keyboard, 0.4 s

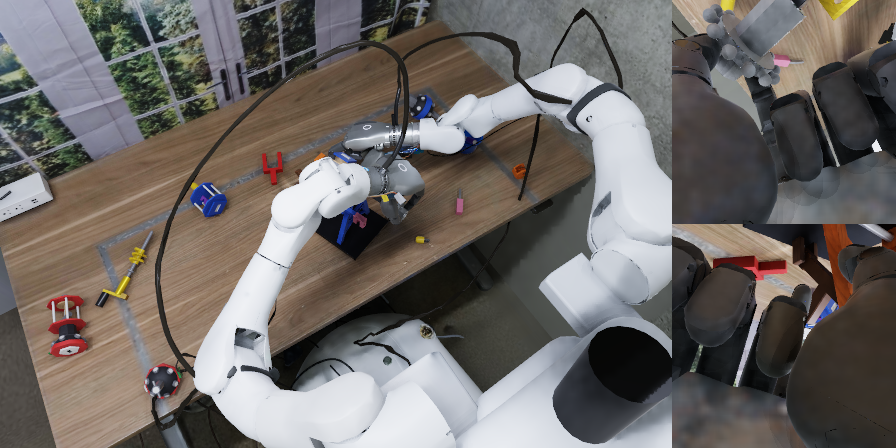R 13 999 722, -47 86 -20, 73 26 -63, 27, tips -58 -135 235, -56 -171 236, -24 -130 145, -1 -129 144, 15 -131 138. L 142 892 534, 0 100 0, 54 0 84, 20, tips -53 154 220, -54 183 220, -26 152 124, -7 162 127, 13 158 114. Camera 1093, 0 87 50, 100 0 0

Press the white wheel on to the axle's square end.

R> z2 L> a5 f1 w3 x20
